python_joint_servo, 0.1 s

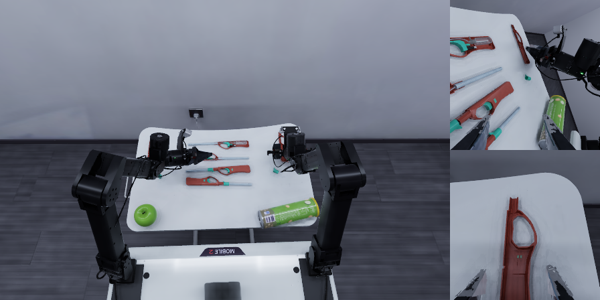R joints 5 116 49 23 4 3, 455 -279 40, 69 -2 -72, -1 -100 1, 54. L joints -17 114 51 30 50 -32, 378 45 135, 27 -90 -35, -38 -43 82, 46. Camera -96 -13 996, 50 -1 -87, -4 -100 -1
right.servo_j([0.095, 2.017, 0.853, 0.400, 0.078, 0.056])
right.gripper.move(0.054)
left.servo_j([-0.304, 1.987, 0.882, 0.519, 0.877, -0.552])
left.gripper.move(0.046)

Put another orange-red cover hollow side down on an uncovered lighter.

right.servo_j([0.089, 2.023, 0.867, 0.414, 0.087, 0.077])
right.gripper.move(0.055)
left.servo_j([-0.304, 1.978, 0.873, 0.566, 0.862, -0.589])
